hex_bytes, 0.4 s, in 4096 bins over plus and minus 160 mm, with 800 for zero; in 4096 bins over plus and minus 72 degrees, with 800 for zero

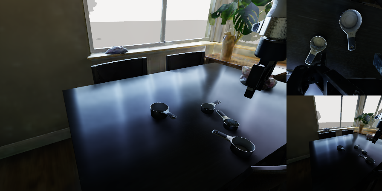R 352 226 456, -5 100 4, -76 -2 -65, 81. Camera 439, 0 46 89, 100 0 0

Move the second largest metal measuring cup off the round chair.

73B8E4C5A81783F79723B
